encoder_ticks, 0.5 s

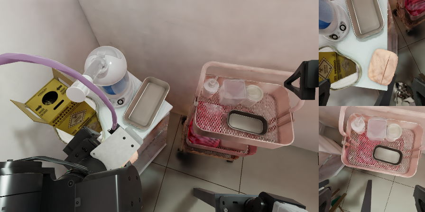R joints -12 75 90 -80 -6 -12, 272 -350 509, 44 2 -90, 2 -100 -1, 90. L joints -78 77 72 -74 -30 -31, 135 81 426, 52 -6 -85, -61 -73 -32, 90. Camera 83 -38 812, 40 3 -92, 3 -100 -2
1911,2896,3075,1139,1974,1914,90,1164,2924,2866,1207,1710,1698,90

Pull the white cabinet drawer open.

1911,2896,3075,1139,1974,1914,90,1123,3105,2842,1288,1616,1634,90
